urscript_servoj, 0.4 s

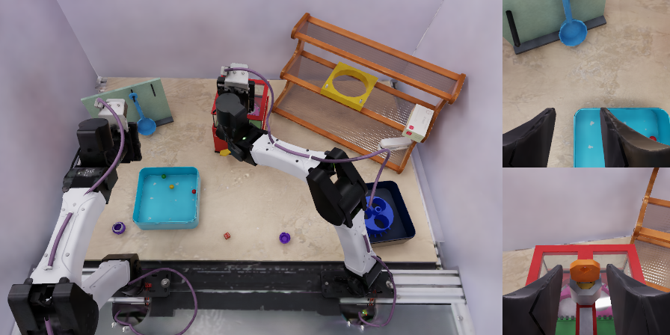R joints 47 121 94 29 56 -1, 492 22 264, 99 -15 0, -15 -99 0, 44. L joints 2 58 48 -20 0 2, 327 318 217, 86 3 -51, 3 -100 -2, 45. Camera -155 3 963, 48 -2 -88, 0 -100 2
servoj([0.8270, 2.1172, 1.6379, 0.4982, 0.9780, -0.0140]) # right
rq_move(128) # right
servoj([0.0317, 1.0171, 0.8336, -0.3436, -0.0079, 0.0267]) # left
rq_move(127) # left

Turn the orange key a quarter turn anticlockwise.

servoj([0.8270, 2.1172, 1.6351, 0.4982, 0.9780, -0.0140]) # right
rq_move(254) # right
